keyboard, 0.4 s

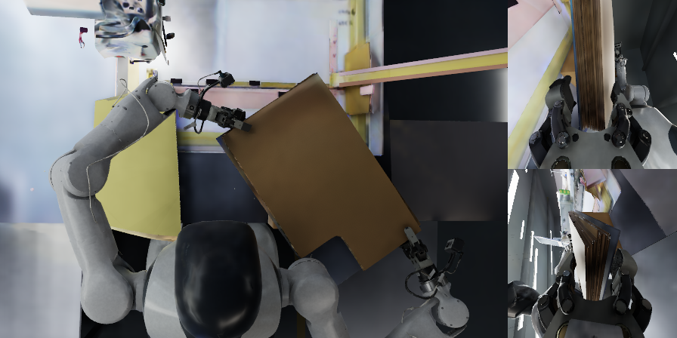R 544 1258 -154, -36 30 88, 22 95 -24, 67. L 76 1256 154, 93 23 -28, 15 -94 -30, 66. Camera 1417, 8 100 2, 100 -8 0

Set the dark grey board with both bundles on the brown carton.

R> d4 s4 z30 L> a2 f1 w5 q1 z31
